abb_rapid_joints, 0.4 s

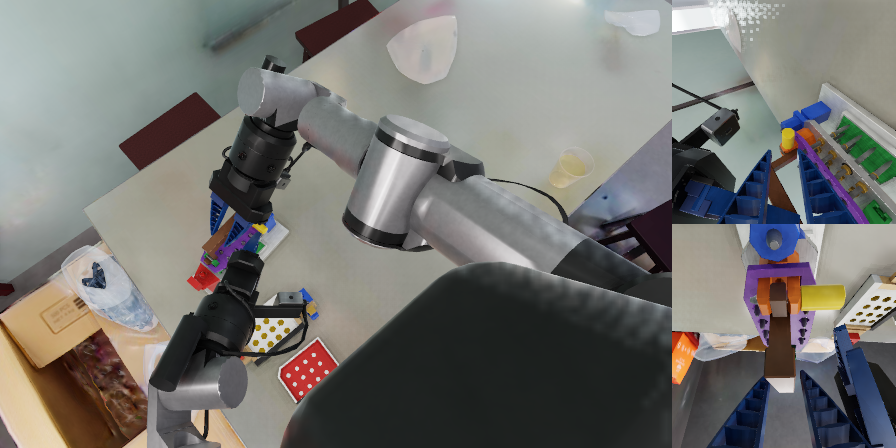R joints -80 -16 31 0 -92 79 -19, 473 -13 151, -8 68 -73, -99 -14 -2, 29. L joints -15 16 -30 -100 41 36 -140, 431 -53 132, 55 -70 -45, -11 48 -87, 25. Camera 142 -1 886, 28 -23 -93, -64 -76 0
T_ROB_R: MoveAbsJ [-80.3,-16.0,31.1,-0.2,-92.3,79.4,-19.1], vmax, fine, tool0;
T_ROB_R: g_MoveTo 28.9;
T_ROB_L: MoveAbsJ [-14.6,16.2,-29.7,-99.6,41.3,35.9,-140.1], vmax, fine, tool0;
T_ROB_L: g_MoveTo 25.0;

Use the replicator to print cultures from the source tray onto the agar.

T_ROB_R: MoveAbsJ [-82.3,-18.6,30.7,0.1,-92.7,83.6,-19.2], vmax, fine, tool0;
T_ROB_L: g_MoveTo 24.8;
